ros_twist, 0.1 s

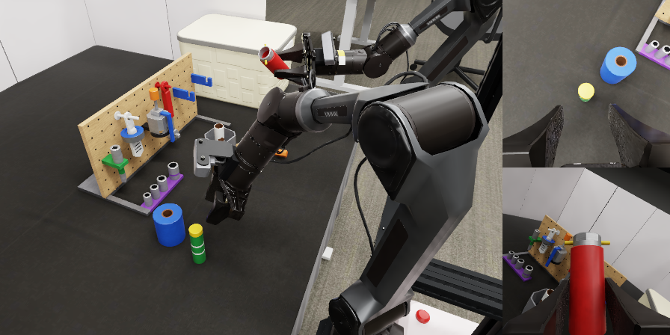R 303 -183 262, 91 41 -3, 36 -77 53, 38. L 292 203 151, 46 25 -85, 48 -88 0, 49. Camera 50 620 639, 29 -71 -64, -93 -38 1

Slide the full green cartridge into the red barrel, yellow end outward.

right_twist: {linear: {x: 0.000, y: 0.000, z: 0.000}, angular: {x: 0.00, y: 0.00, z: 0.00}}
right_gripper: {position: 0.000}
left_twist: {linear: {x: 0.023, y: 0.000, z: -0.051}, angular: {x: -0.02, y: 0.01, z: -0.03}}
left_gripper: {position: 0.050}
